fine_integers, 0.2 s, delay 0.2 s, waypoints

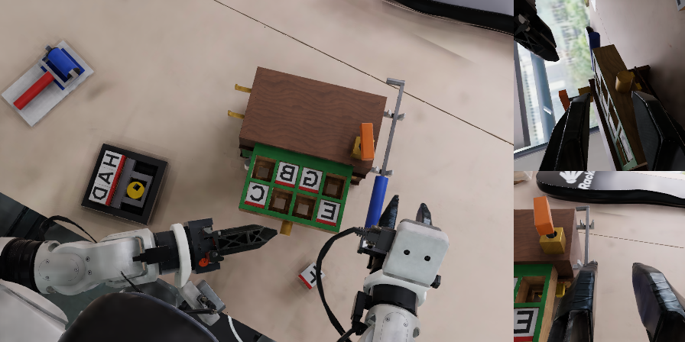R 307 -131 161, 89 21 -40, 23 -97 2, 28. L 204 -2 115, 64 -72 -25, -8 26 -96, 30. Camera 146 -27 832, 17 10 -98, 50 -87 0
30665,-13110,16116,-25157,-3172,-16594,2764,20398,-168,11453,-6444,20502,-15234,3001

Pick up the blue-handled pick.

30619,-13096,16092,-25153,-3146,-16645,2774,19529,509,11796,-6574,20406,-15457,2972
